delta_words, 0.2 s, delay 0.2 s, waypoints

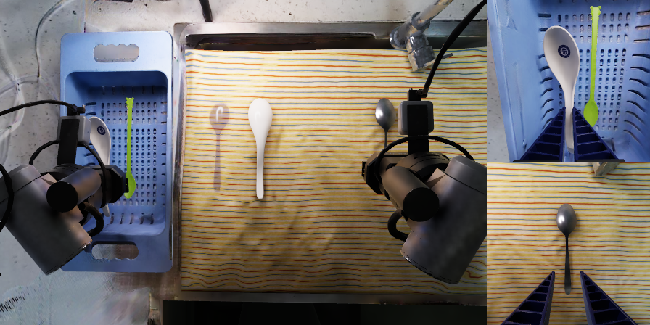R 196 809 33, 0 95 31, 100 0 1, 36. L -285 852 9, -4 97 23, 100 4 2, 11. Camera 870, -5 100 4, 100 5 0

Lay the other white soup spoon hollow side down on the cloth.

R right 1 tipaway 0 open 1 L right 3 up 32 away 6 tipaway 0 close 11
